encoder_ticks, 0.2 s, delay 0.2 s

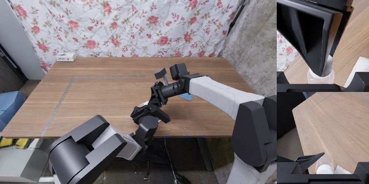R joints 14 111 87 -34 -50 -23, 393 -30 126, 15 82 -55, 83 -41 -38, 32. L joints -47 113 44 57 -44 37, 398 27 77, 99 -4 -15, -13 -71 -70, 42. Camera 11 43 627, 69 -3 -73, -3 -100 1
2207,3311,3039,1667,1482,1786,32,1517,3333,2551,2699,1551,2466,42

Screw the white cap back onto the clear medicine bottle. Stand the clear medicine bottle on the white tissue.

2230,3332,3020,1704,1500,1810,0,1517,3331,2547,2707,1564,2465,0
